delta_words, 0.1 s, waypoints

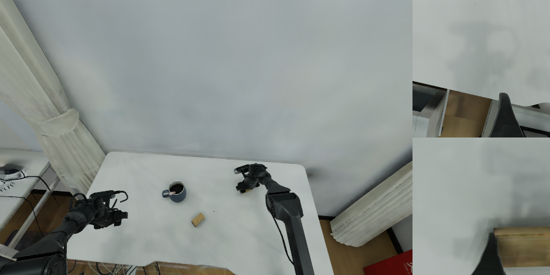R 215 1023 557, -7 99 12, 92 1 40, 60. L -359 820 305, -3 98 18, 99 0 17, 44. Camera 1036, 0 74 67, 100 0 0

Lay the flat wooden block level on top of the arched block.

R left 2 up 21 tipaway 1 close 16 L down 1 away 1 tipaway 0 open 1
